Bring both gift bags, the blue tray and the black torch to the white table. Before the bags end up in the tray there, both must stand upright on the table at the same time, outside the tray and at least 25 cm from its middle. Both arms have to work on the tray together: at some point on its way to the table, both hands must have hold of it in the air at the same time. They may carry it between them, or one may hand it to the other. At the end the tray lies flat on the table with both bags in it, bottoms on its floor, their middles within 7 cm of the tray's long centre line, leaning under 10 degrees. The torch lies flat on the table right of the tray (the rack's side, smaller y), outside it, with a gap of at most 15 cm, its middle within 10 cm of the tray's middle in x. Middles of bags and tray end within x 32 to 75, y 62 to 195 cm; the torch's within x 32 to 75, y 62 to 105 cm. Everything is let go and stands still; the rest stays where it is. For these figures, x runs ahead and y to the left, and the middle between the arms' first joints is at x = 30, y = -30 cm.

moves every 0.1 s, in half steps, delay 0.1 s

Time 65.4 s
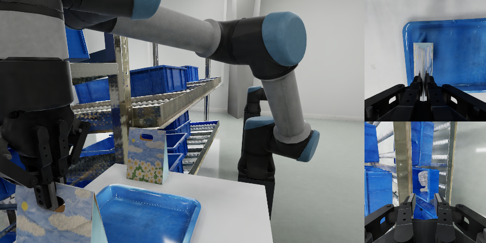C516 R628510664433572518570569480032 L464545307500600500532500595005

L500506500
L500506500
hold
hold
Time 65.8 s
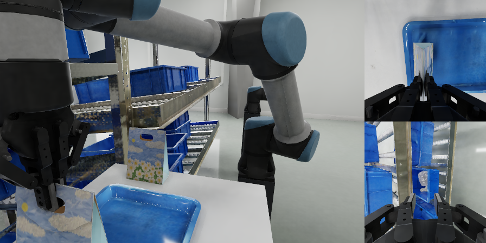C516 R628510664433572518570569480032 L464545307500600500532500595005

hold
L513500521
L529500542
L554498579
L568496601500498500496
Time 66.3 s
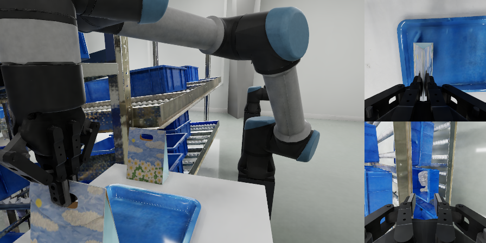C516 R628510664433572518570569480032 L467546311500600500532500595005

L581494620
L581492620
L581492622500498500496
L581492622
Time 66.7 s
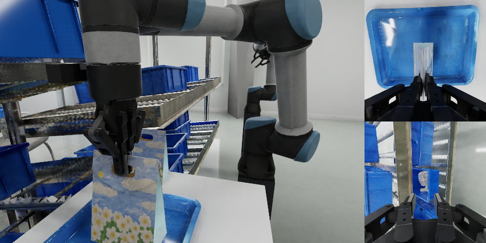C516 R628510664433572518570569480032 L481546332501600501531499595004

L582494624498496500496
L583494622
L581496622499496502496
L583494622
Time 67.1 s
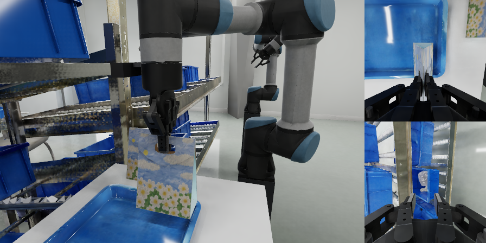C516 R628510664433572518570569480032 L496546354501600500529500596004

L581496622
L581496622
L579500619500498500496
L578504617
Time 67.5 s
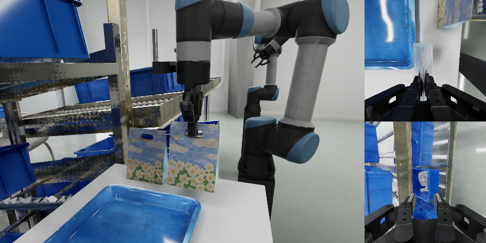C516 R628510664433572518570569480032 L510546376500600500528500596004

L557532583
L536556553
L513566519
L506558509
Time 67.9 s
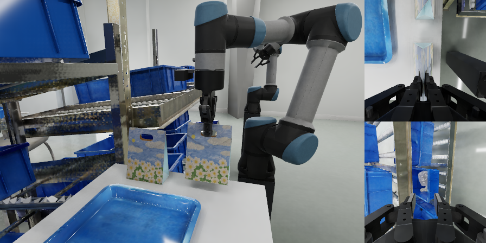C516 R628510664433572518570569480032 L520552390501600500528500596004

L502532500500498502526
L500514500500498500526
L500498502500498500526
L500500502500500500514
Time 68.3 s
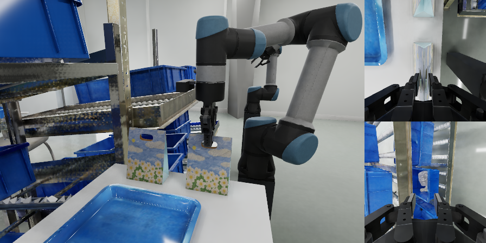C516 R628510664433572518570569480032 L520558390501600500527500596023

hold
hold
hold
hold
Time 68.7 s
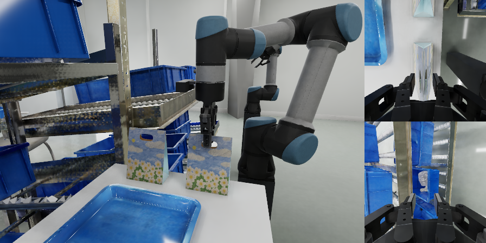C516 R628510664433572518570569480032 L520558390500600500527500596031

L500474500
L500450500
L483420506
L466412511
L419438524
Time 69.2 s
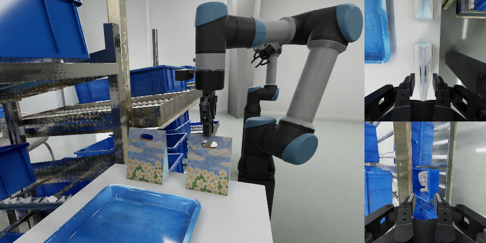C516 R628510664433572518570569480032 L519548391500600500527500596031

L387474534
L362502542500500500507
L362502542500500500507
L367504539500500500510
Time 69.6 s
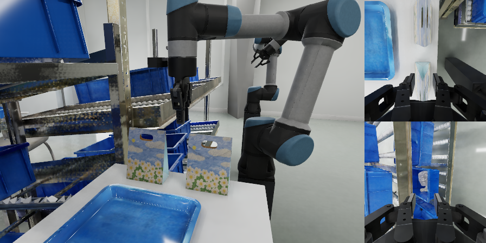C516 R628510664433572518570569480032 L496543397500600500527500596037

L372504540
L398504531500500500505
L423502523
L461500510
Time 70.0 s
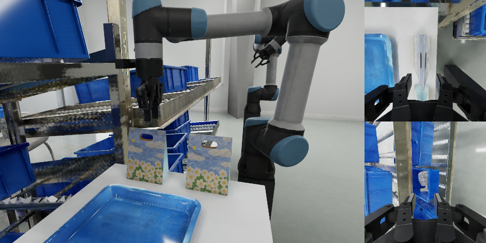C516 R628510664433572518570569480032 L478544403501600500527500596042

L483500504
hold
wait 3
L498516500500500500495
L498534500500500500495
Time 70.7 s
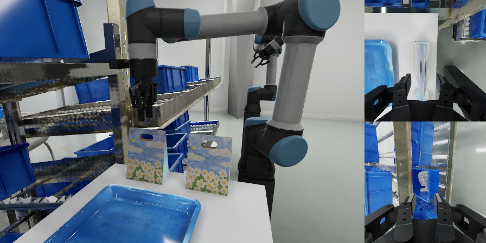C516 R628510664433572518570569480032 L475544404501600500527500596042

L498554500500500500488
L500562500500500500493
L500558500500500500489
L502548501
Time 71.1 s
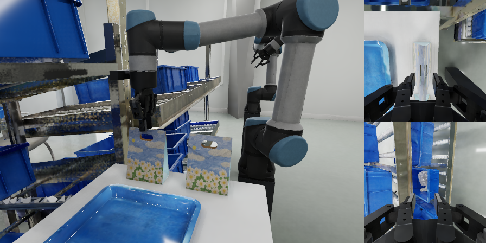C516 R628510664433572518570569480032 L475553404500600500527500596030

L500528502500500500470
L502514501500500500474
L500504500500500500475
L502504500500500498491
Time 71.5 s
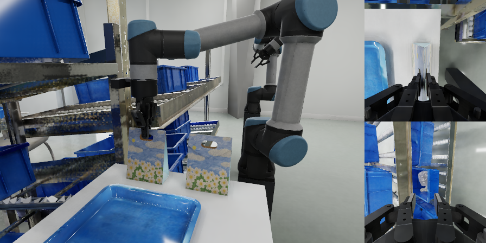C516 R628510664433572518570569480032 L475557404500600500527500596007

L502502500500500498495
hold
L500486500
L500472500
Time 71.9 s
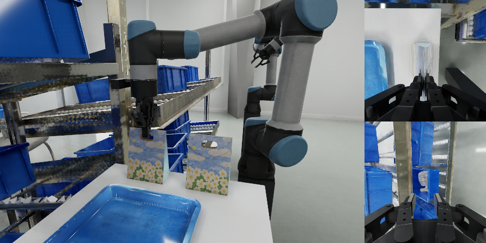C516 R628510664433572518570569480032 L475557404500600500527500596005

L500452500
L502444500
L500446500
L500456500
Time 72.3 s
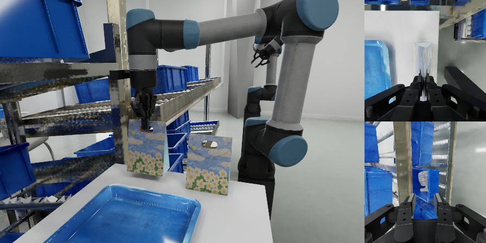C516 R628510664433572518570569480032 L475550404501600500527500596005

L500476498
L500488498
L500496500
hold
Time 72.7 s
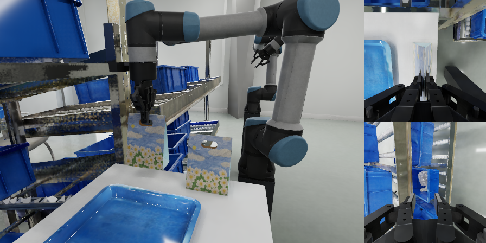C516 R628510664433572518570569480032 L475546404501600500527500596005

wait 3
L499498471
L497498445
L494498399
L492500374
L490502350
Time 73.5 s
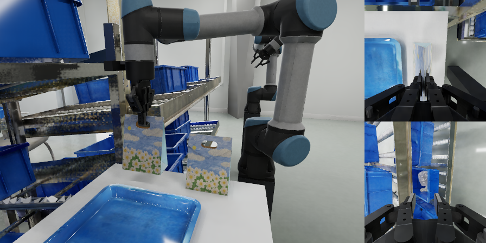C516 R628510664433572518570569480032 L474545393500600500527500596005

L490502348
L489502346
L490502348
L490504348
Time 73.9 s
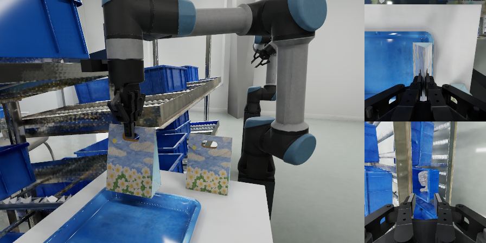C516 R628510664433572518570569480032 L472545365500600500527500596005

L490504348
L490506350
L490508352
L493534388
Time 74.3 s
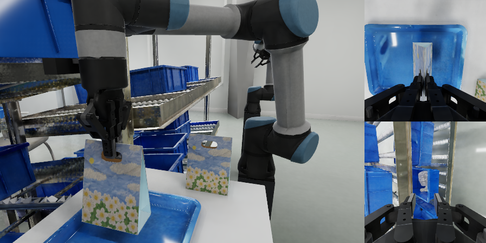C516 R628510664433572518570569480032 L470544335500600500527500596005

L497560422
L501572469
L501568485
L500542500502500500526
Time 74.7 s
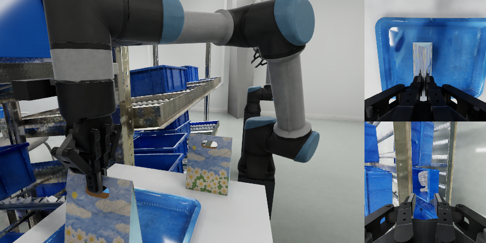C516 R628510664433572518570569480032 L470553325500600500527500596005

L500524500502500500526
L500508500502500500526
L502508500500500500513
L502508500
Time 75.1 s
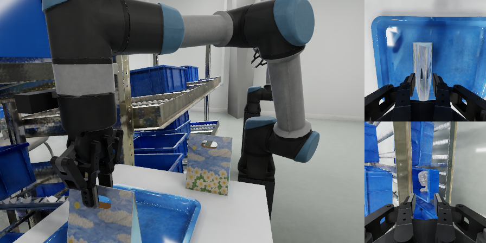C516 R628510664433572518570569480032 L469556325500600500527500596030

L502506500
hold
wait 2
L500474500
L500446500
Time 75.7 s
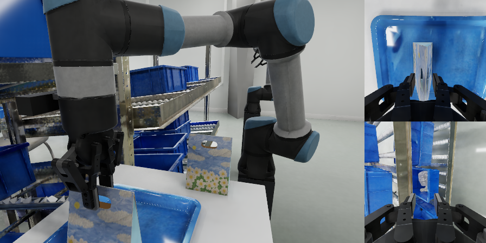C516 R628510664433572518570569480032 L470556325500600500527500596030

L519424526
L540422552
L569450590
L584476607
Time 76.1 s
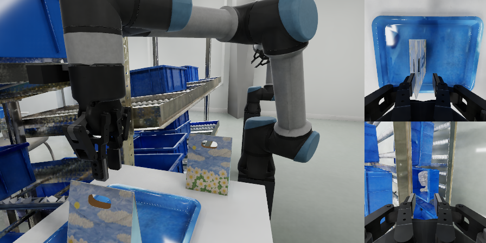C516 R628510664433572518570569480032 L474545331500600500527500596030

L594498623500500500505
L592496624500500500505
L592498624500500500507
L594496621
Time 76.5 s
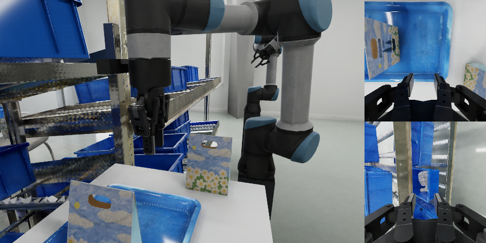C516 R628510664433572518570569480032 L491545352501600501527499596035

L594498621
L592498622
L589500620
L588498616
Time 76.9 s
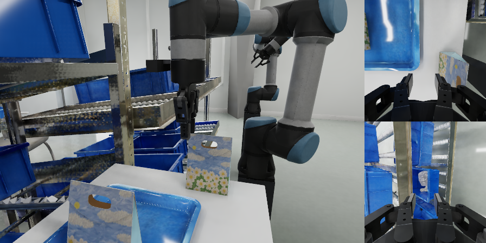C516 R628510664433572518570569480032 L508545374501600501527499596037

L570500592500500500505
L554498569500500500505
L525500535500500500505
L512498516
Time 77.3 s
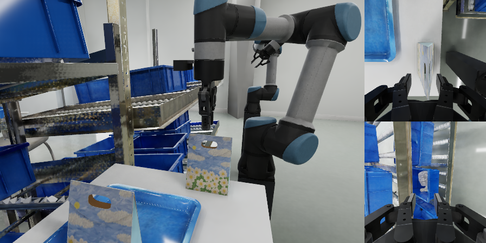C516 R628510664433572518570569480032 L520545389501600500527499596042

hold
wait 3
L500516502500500500495
L500532502500500500495
L500552500500500500488
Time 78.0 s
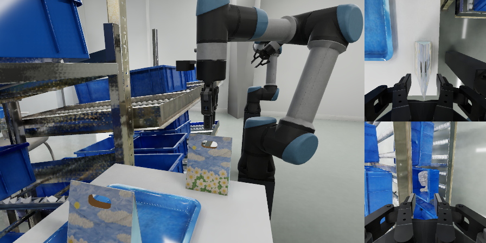C516 R628510664433572518570569480032 L520546390501600500527499596040

L500558500500500502493
L498554500500498500489
L500546500500498500495
L500526500500498500470
